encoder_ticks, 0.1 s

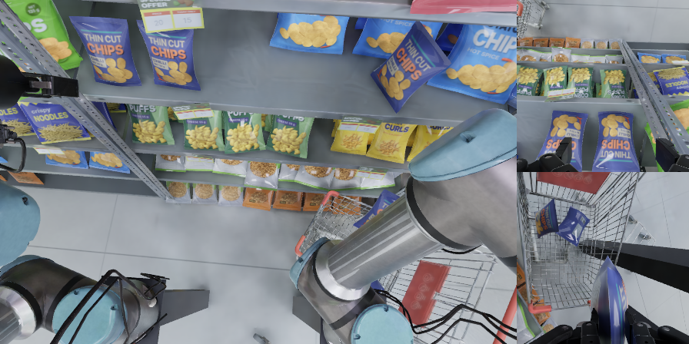R joints 43 -69 128 -122 -92 -111, 309 -422 -161, -35 32 -88, -82 35 45, 29. L joints 72 -126 112 -102 -83 -16, 373 329 307, 45 -1 -89, 1 100 -1, 87. Camera 75 -41 840, 31 2 -95, 6 -100 0
2543,1266,3503,665,1001,790,29,2867,617,3323,885,1107,1865,87

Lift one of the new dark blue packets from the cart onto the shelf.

2579,1150,3517,780,973,723,0,2867,617,3323,885,1107,1865,87
